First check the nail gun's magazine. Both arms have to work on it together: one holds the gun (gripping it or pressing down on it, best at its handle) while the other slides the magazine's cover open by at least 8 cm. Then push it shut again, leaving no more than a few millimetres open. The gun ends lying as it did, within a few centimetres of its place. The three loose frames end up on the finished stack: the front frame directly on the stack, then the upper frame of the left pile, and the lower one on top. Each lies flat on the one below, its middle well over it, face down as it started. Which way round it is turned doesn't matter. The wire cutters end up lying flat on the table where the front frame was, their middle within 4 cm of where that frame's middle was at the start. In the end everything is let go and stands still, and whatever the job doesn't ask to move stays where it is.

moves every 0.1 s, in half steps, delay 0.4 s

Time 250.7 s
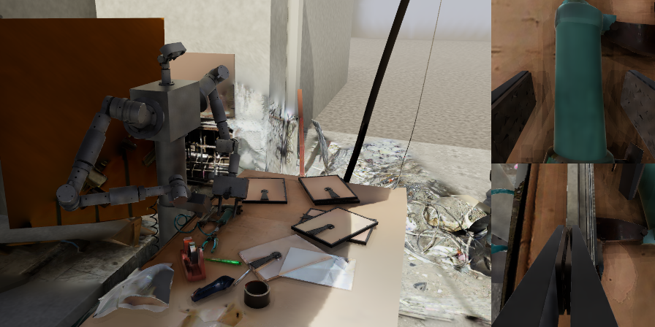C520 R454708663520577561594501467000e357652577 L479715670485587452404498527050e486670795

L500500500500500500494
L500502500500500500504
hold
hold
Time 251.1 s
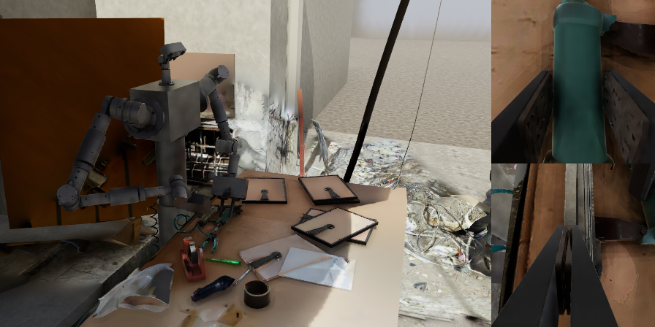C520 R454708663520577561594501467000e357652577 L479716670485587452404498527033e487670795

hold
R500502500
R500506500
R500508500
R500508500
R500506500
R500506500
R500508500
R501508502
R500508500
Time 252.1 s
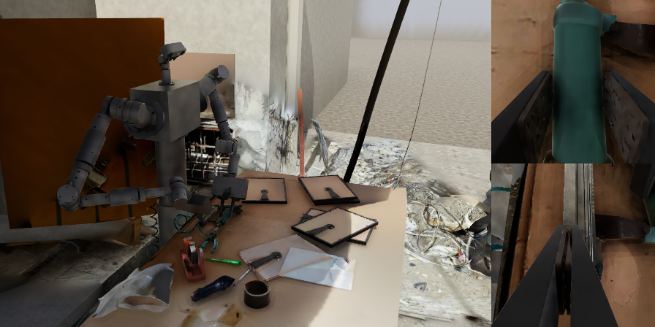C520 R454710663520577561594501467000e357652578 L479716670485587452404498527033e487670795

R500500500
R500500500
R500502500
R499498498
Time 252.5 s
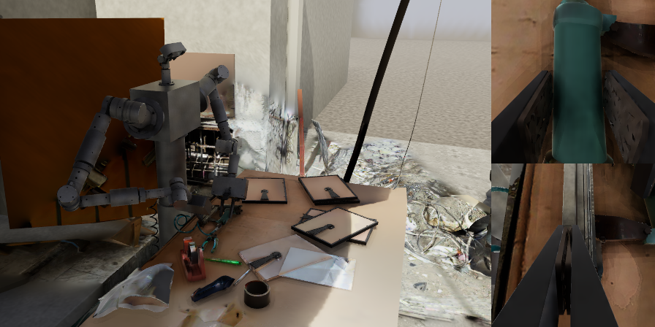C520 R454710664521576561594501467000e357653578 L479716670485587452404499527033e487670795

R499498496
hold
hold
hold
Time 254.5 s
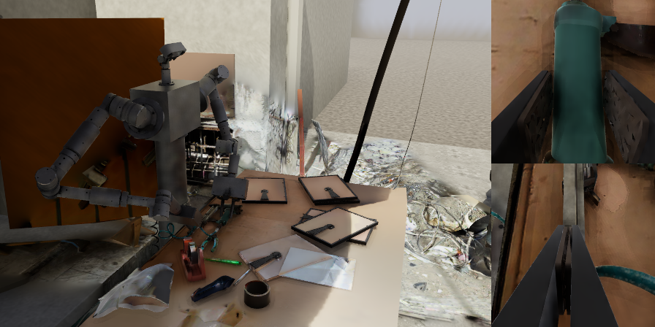C520 R447711642521575562594501467000e345638572 L480716670485587452403498526033e487670795

R499504496
R499504496
R506504517
R513502538
R519500553
R521500558
R521500560
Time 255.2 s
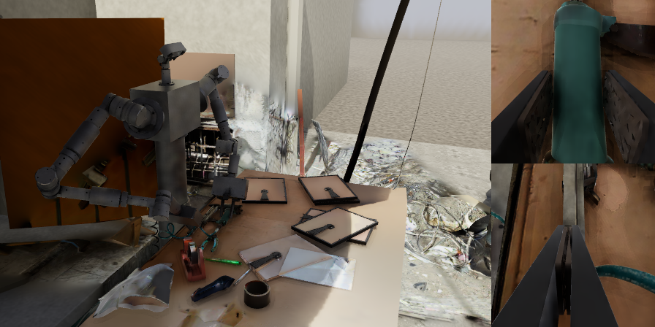C520 R447711643521575562594501467000e345639572 L480716670485587452403498526033e487670795

R521500560
R517500549
R513498538
R507500519
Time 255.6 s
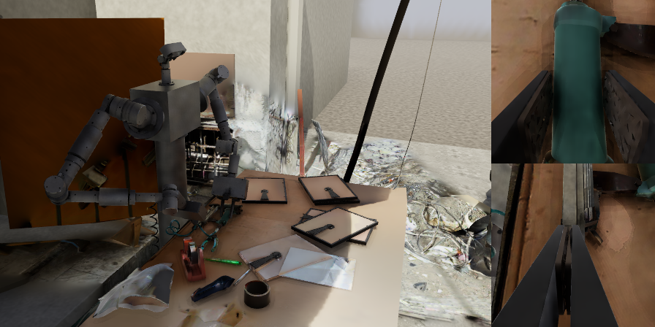C520 R451711654521576562594501467000e350646575 L480716670485587452404498526033e487670795

R501502504
hold
hold
R500498500 L500500500500500500521
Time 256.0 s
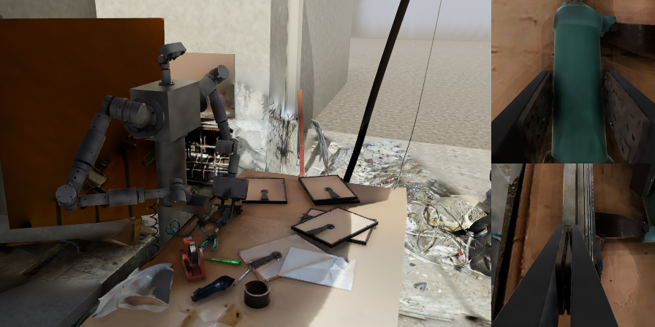C520 R454710663521576561594500467000e355653579 L480716670486587452404499527033e487670795

R501492502 L500498500500500500521
R501480502 L502478512500500500508
R501470502 L506460523e524494513
R505456502 L512442545501496502500e528496524
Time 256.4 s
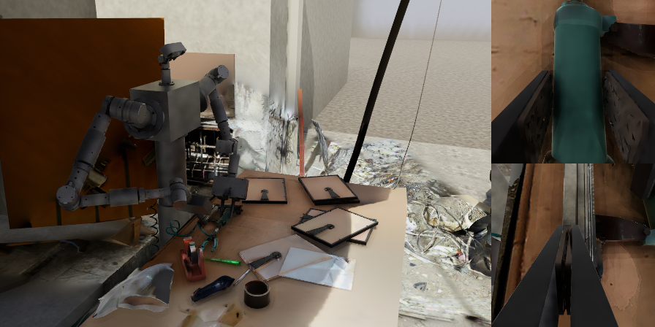C520 R454710664521576561594500467000e356653579 L480716670486587452404499527039e488670795

R511444507497500497500 L521428565503494501500
R535452526490498491500 L530452589506484504500
R556466539485498486500 L536486613509476507500
R566482549481498483500 L533496618510474509506
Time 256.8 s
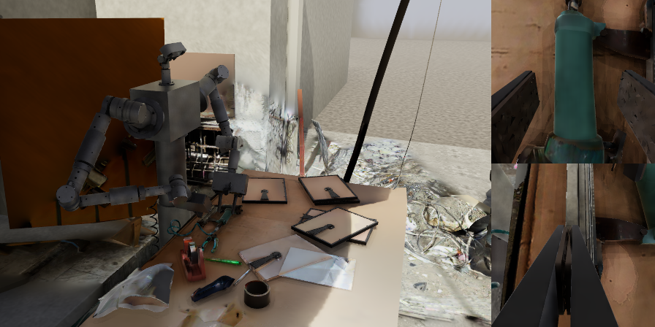C520 R454707664520577560594501467000e358654579 L480709673485586452404499527054e489670798

R574496552481496481500 L537504621512472511506
R573500557481496481500 L537502621512472509505
R571498557481498481500 L536502619512472509500e455508577
R573500557481498481500 L535502621512470511500e451504577
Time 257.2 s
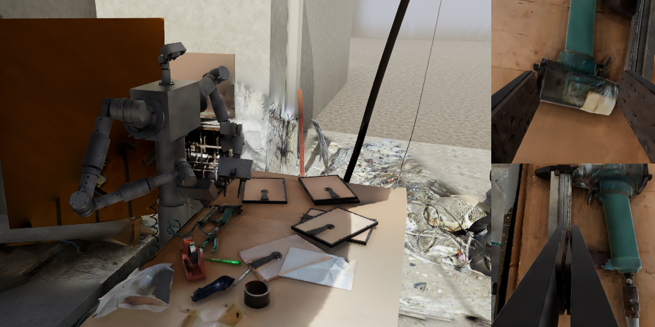C520 R462698669525581553594492468000e370660580 L486701693488588454401493514056e490671810

R573500557481498481500 L534502620510470511500
R573498555481498481500 L533502618510472509506
R571498556481496483500 L534502620512472509506
R571500557481498481500 L535500621512472509505
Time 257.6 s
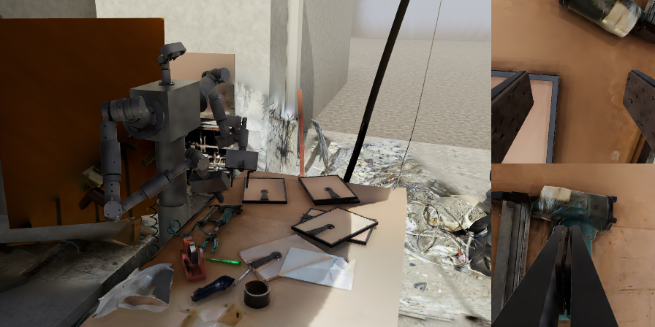C520 R477698680535584542593475472000e390669590 L494700718491591459401486492062e483673827

R571500557481498481500 L535500621512472509500
R567500552479498484500 L534502620510472509500
R567498552481498483500 L535500621510470511500e453482553
R554500544485498486500 L530500608512474509506e461486539
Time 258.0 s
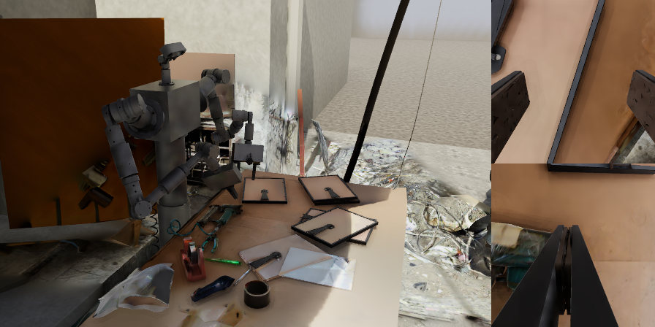C520 R493699692546584530589459478000e408673603 L501700743493593465407481470069e475671843

R544498535488498489500 L526500597509476507506
R533498528491498493500 L519500572506482506500
R523500517494500494500 L512500547504490505500
R510500509 L505500521
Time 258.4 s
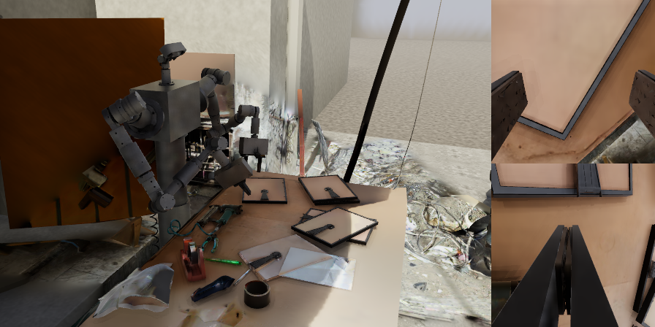C520 R507700702556581518583446486000e422673615 L509700769493595471417478449073e466667856

L502500506
hold
hold
R502524499498496501500 L502524499502490499500
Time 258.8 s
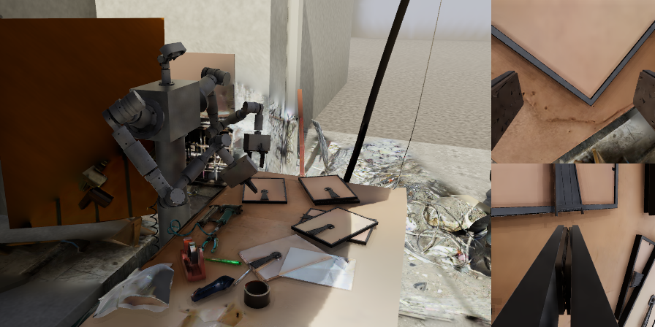C520 R513700707560579513580441490000e428671621 L513699782493596473424477439077e462665861

R504550499494492500500 L503548497502478499500
R502556499496494499500 L499556498500484500500
R500554500 L498554501
R497540499 L498540501
R499530498 L498528501
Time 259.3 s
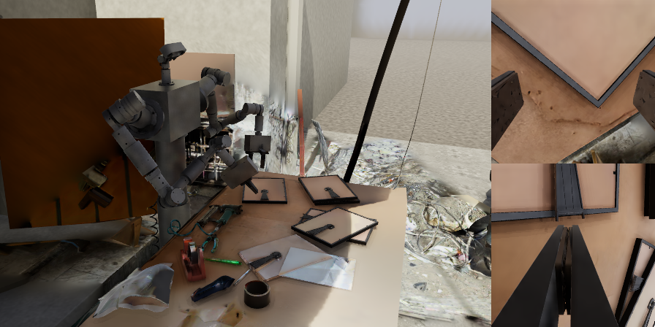C520 R514702708560579514580440492000e428672621 L514703783495596474427478435077e460664861

R502518506 L500518494
R500510513 L498510488
R502506512 L499504485
R502502516 L498502484
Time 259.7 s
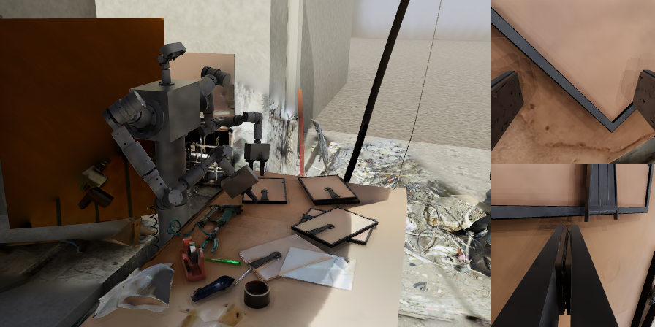C520 R513713708560579514580440494000e425672619 L514713783496596474431478431077e454664862

R502496518 L498496482
R501490521 L498490482
R501470515 L500472487
R500456506 L502456493
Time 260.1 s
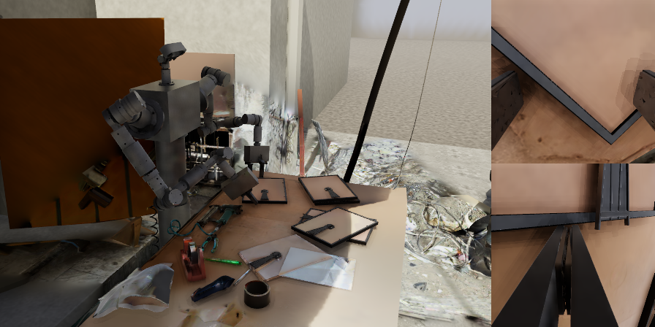C520 R514715709560579513580440494000e425673621 L513715781496596474431478431077e453665860

R500438506 L502438493
R500426506 L500426494
R501438508 L502442493
R501454508 L502458493
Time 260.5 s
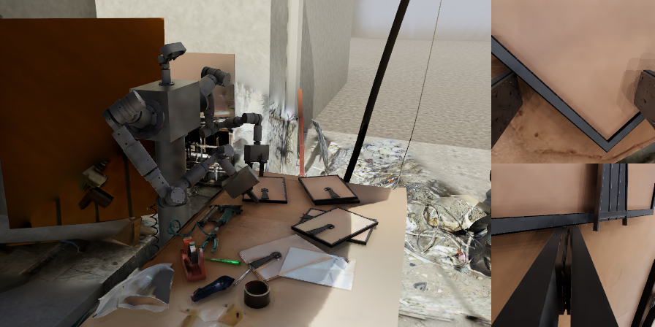C520 R515712709560580511580440495000e427672623 L513712780496597476433480429078e456666858

R498478507 L500478494
R498492507 L500492494
R498498507 L500498494
R498498507 L500498494
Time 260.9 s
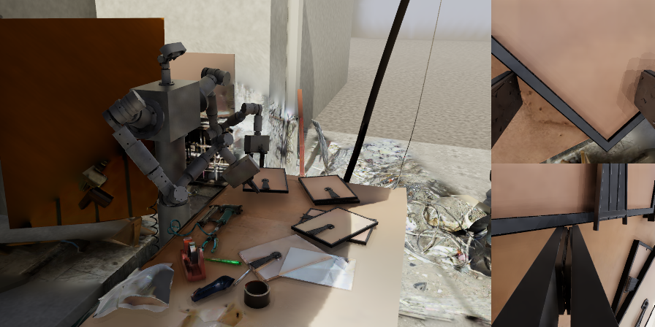C520 R515700709560579510580440495000e430671625 L513699780496597476433480429079e462667856

R498498507 L500498494
R498496507 L500498494
R498496507 L500498494
R498498507 L498498494
R513498489 L510498475
R528496471502496499500 L522498454498500501500
R548496445502494499500 L537496425497498499500
R562498425502494499500 L549496404497498499500
R568498412502494499500 L557494393495498498500
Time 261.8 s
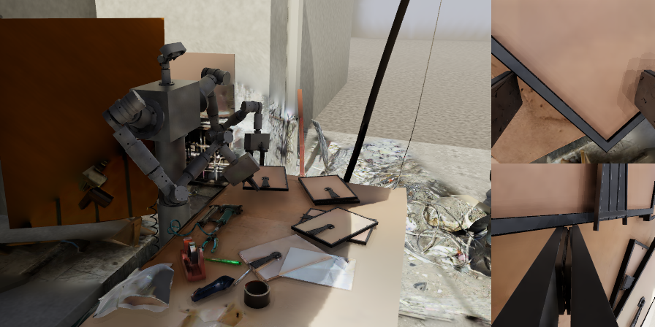C520 R515698709560580510580440495000e431670624 L514698779496597476433480429079e465668854

R573498402502494499500 L563494384497498497500
R574498404502494499500 L561492385497498499500
R575498401503494501500 L562492382497498499500
R575496406503494501500 L559494386497498497500
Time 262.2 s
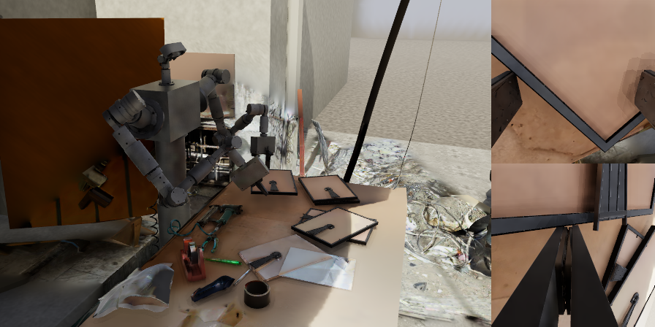C520 R527698694559579512580440498000e432669615 L522698765496597477436480426079e477671842

R577496400502494499500 L562492382497498497500
R575496406502494499500 L561492385497498499500
R576496403504494499500 L562492382496496499500
R573496406504494499500 L559492386496496499500e544464410
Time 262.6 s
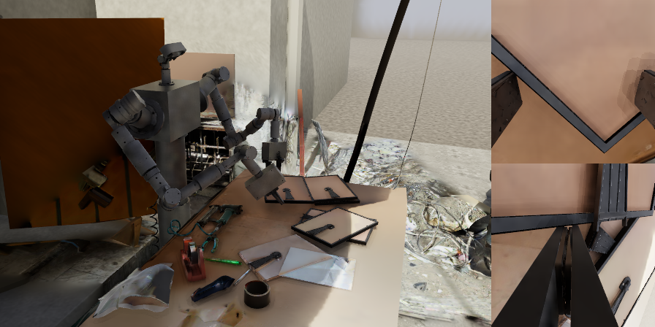C520 R542699672558580515581441502000e435664601 L536699742497597477440480423079e493670823

R573496406503494501500 L559492386497498499500
R575494407503494501500 L559492386497498497500
R578494404504494499500 L562490382497496497500
R573494412504494499500 L558490388497496499500
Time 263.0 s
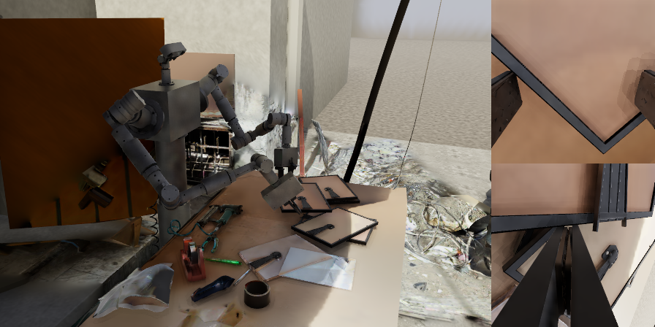C520 R558699650558580518580441507000e438658592 L549699720498597476444479420079e505664805

R570494416502494499500 L555490393
R559496432 L546494409497498499500
R547498447504498501500 L537496425
R530514470 L522512450
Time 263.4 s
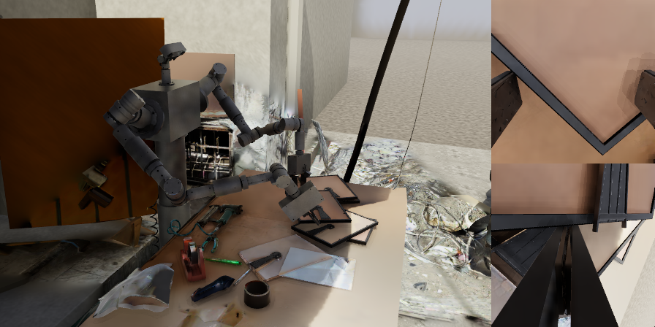C520 R574699628556580521580441511000e445651588 L562699697500597476448479417079e514653787

R518528490 L512526468
R509528501 L504526482
R504520505 L503518484
R503506508 L502508489
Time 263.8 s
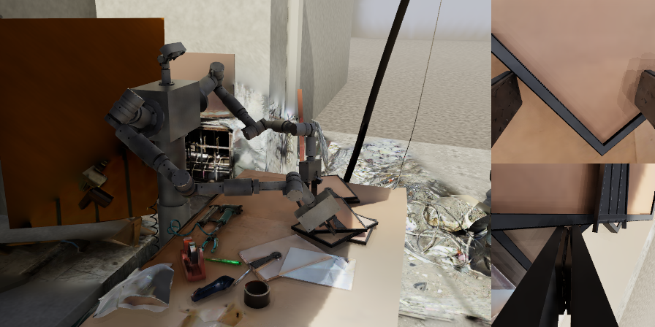C520 R585701612555580523580441513000e453644588 L572700681501597476450479416079e520640773

R501498508 L499500492
R501498508 L499496492
R501498510 L499496492
R500498511 L499496492
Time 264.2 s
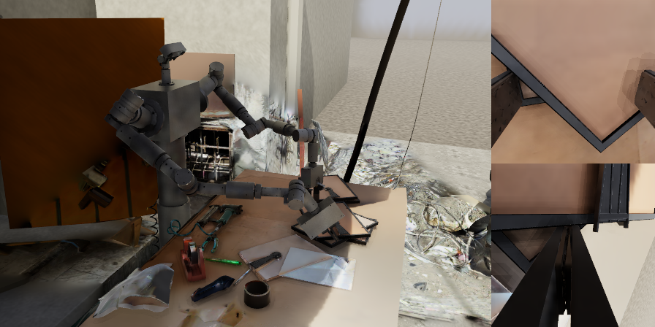C520 R587706610555580523580441512000e454644590 L573706679501597476450480416079e520638770

R499498509 L499496492
R499498509 L499496490
R499498509 L499496492
R503502490 L496500512
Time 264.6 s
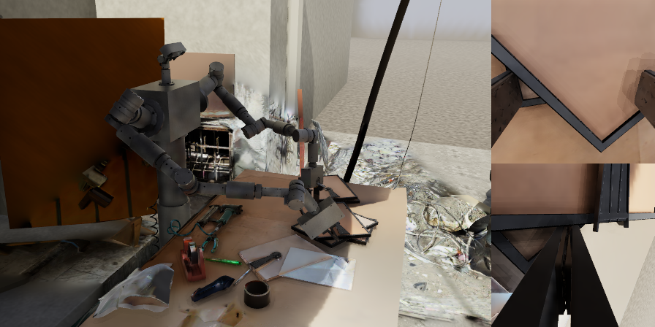C520 R587706610556580523580441512000e455643590 L573706679501597476450480416079e520639771

R504504471 L494502530
R503478478 L496480529
R502452487 L499456526
R503454537 L509460562
R502470584501502497500 L516472598500502500500
R501486610 L521488618500504500500
R501494623501502496500 L523504630502504499500
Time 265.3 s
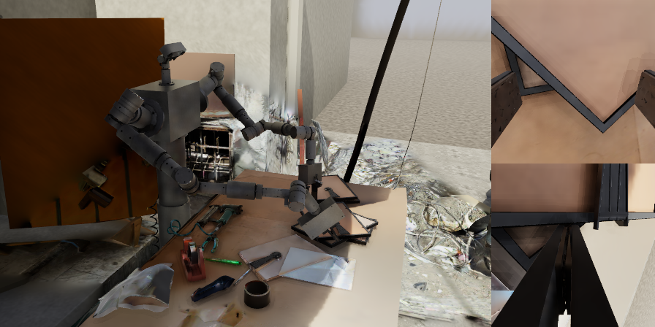C520 R587703609554580526580441512000e455643590 L571702681501596473447477418079e519643776

R501498627e506526557 L522502628500506500500
R500498625501502497500e510522564 L523502630
R499498630 L523502630500504500500
R499496630501502497500 L524502632502506499500
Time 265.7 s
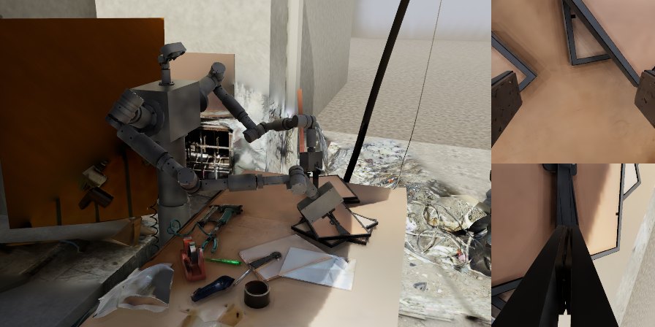C520 R589696627557578526579439509000e456644594 L575695701501596473445478420079e521649789

R501496627 L523502630
R501498627501502497500 L522500628500504500500e488514572
R501496627e511504583 L522500628e487510570
R499496628501502497500e511500590 L522500628501504502500
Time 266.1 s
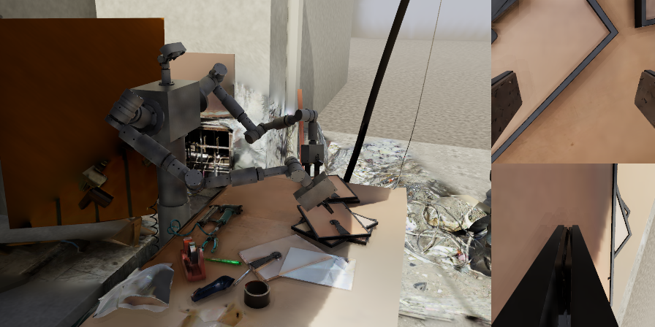C520 R588696653559577525578438506000e458648606 L579695728500596473441478423079e520655808

R497498618 L519500619
R499496611501500497500 L519500612500504500500
R500498578 L514500582
R501496551501502497500 L509500554
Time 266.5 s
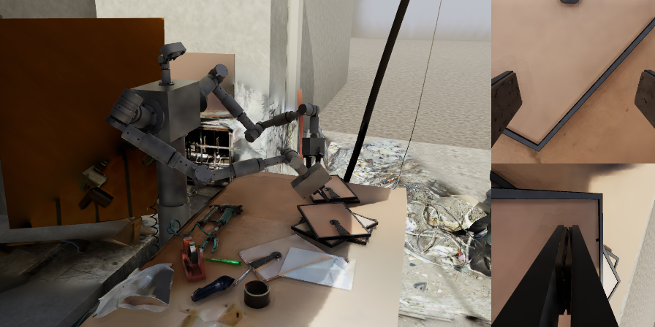C520 R589696680561576525577437505000e461648621 L584695755499596473438478425079e518657824

R501498525e494502530 L505500526
R498500507e493504517 L500500506
hold
hold
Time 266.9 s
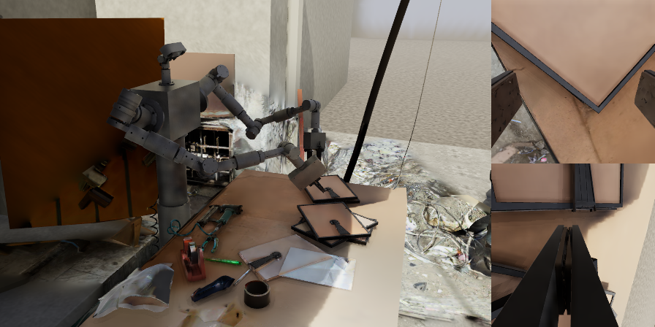C520 R588695701562575525577436503000e463646634 L588695776498596473436478426079e516656836

hold
hold
R501524497 L513522502500506500500
R501548496499502498500 L525546504500512500500
